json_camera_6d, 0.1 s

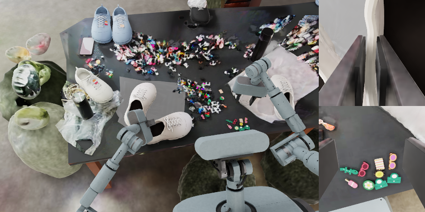R 425 -25 1327, 1 48 88, 99 15 -9, 60. L -41 82 1296, 33 -8 94, 35 94 -4, 8. Camera 1244, 0 -50 -86
{"right": {"position": [0.425, -0.025, 1.327], "rotation": [0.171, -0.867, 0.467, 0.985, 0.147, -0.088], "gripper": 0.060}, "left": {"position": [-0.041, 0.082, 1.296], "rotation": [0.877, -0.345, -0.335, 0.352, 0.935, -0.042], "gripper": 0.008}}

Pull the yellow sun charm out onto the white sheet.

{"right": {"position": [0.425, -0.025, 1.327], "rotation": [0.172, -0.867, 0.467, 0.985, 0.148, -0.089], "gripper": 0.060}, "left": {"position": [-0.048, 0.088, 1.306], "rotation": [0.857, -0.389, -0.337, 0.368, 0.921, -0.127], "gripper": 0.000}}
